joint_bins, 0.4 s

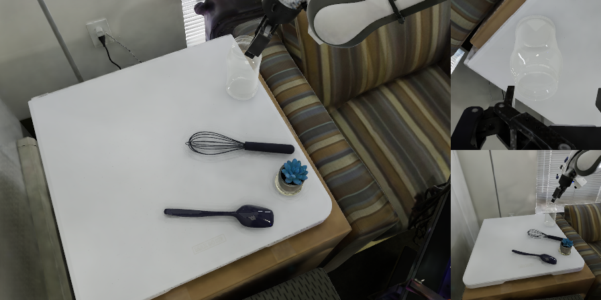R joints -42 38 32 -105 -23 156 -12, 715 -133 211, 34 5 -94, -19 98 -2, 88. Camera 428 435 875, 26 -40 -88, -84 -54 0

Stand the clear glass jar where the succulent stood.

127 135 130 138 128 121 118 255
